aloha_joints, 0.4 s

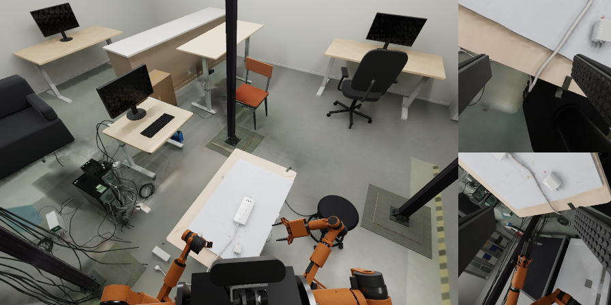R joints 115 -95 -50 -94 30 124 49, 399 -236 273, 18 71 -68, -89 -18 -42, 71. L joints -89 -100 133 -117 11 109 -27, 384 170 190, 20 -13 -97, -19 -98 9, 72. Camera -81 43 1457, 68 -4 -73, -7 -100 -1
[-1.550, -1.752, 2.321, -2.045, 0.196, 1.910, -0.476, 0.99, 2.000, -1.664, -0.869, -1.636, 0.521, 2.169, 0.855, 0.98]

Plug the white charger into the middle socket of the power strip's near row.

[-1.445, -1.756, 2.540, -1.874, 0.332, 1.604, -0.607, 0.99, 2.059, -1.790, -0.641, -1.295, 0.484, 2.108, 1.146, 0.98]
